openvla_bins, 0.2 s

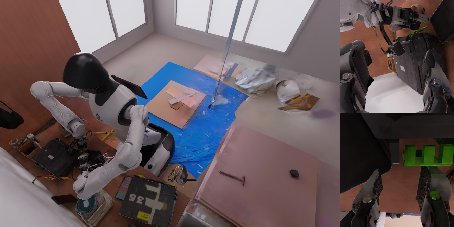R -703 284 1346, -12 79 60, -88 -37 31, 45. L -555 298 1101, -36 -43 83, 21 83 52, 65. Camera 1278, 0 -65 -76

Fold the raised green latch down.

127 132 128 128 128 128 92 128 128 128 128 128 128 140
